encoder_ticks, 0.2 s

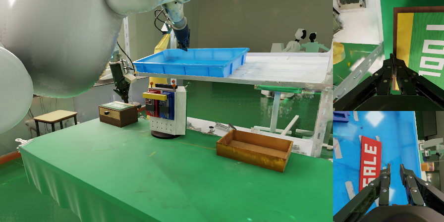R joints 135 -80 -101 83 -138 -55 98, 722 28 404, 85 25 -46, 51 -17 85, 18. L joints -128 56 117 -51 74 62 -8, 542 319 105, 24 -3 -97, -97 9 -25, 0. Camera -435 -534 422, 82 49 -28, 51 -86 0
3586,1138,901,2988,481,1425,3161,18,595,2688,3374,1470,2890,2750,1959,0

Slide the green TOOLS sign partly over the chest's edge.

3586,1138,901,2988,481,1425,3161,18,588,2673,3380,1433,2900,2741,1937,0
